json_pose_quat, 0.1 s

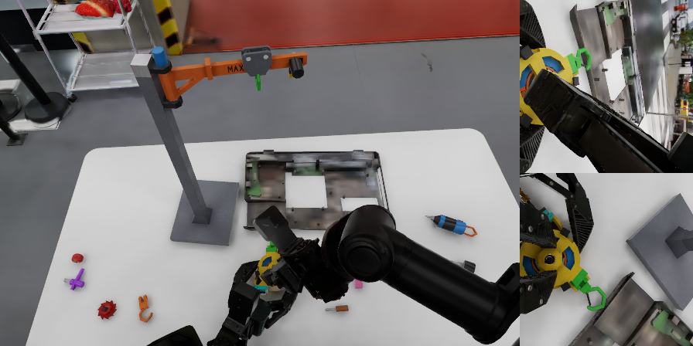R 428 7 51, 34 30 -89, 67 -74 1, 28. L 438 2 17, 81 -42 -40, -46 -89 0, 80. Camera 144 -2 845, 56 5 -82, 1 -100 -5
{"right": {"position": [0.428, 0.007, 0.051], "rotation": [0.082, -0.906, -0.351, -0.220], "gripper": 0.028}, "left": {"position": [0.438, 0.002, 0.017], "rotation": [0.130, 0.815, -0.195, 0.530], "gripper": 0.080}}

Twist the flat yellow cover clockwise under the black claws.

{"right": {"position": [0.427, 0.007, 0.049], "rotation": [0.075, -0.920, -0.315, -0.219], "gripper": 0.000}, "left": {"gripper": 0.039}}
